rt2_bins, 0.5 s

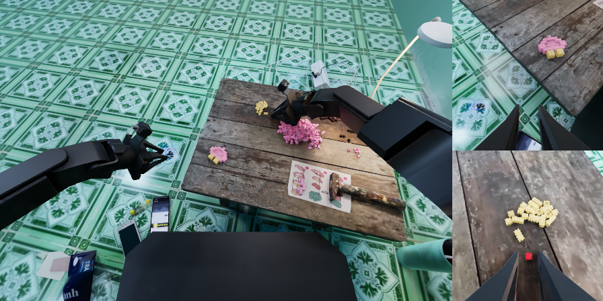R 688 -148 13, 38 58 -72, 84 -55 0, 22. L 486 209 73, 43 -61 -67, -82 -57 0, 22. Base. Camera 217 24 570, 50 1 -87, 0 -100 0

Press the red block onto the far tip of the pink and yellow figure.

0 129 129 130 128 128 128 201 128 128 128 128 128 128 201 128 128 128
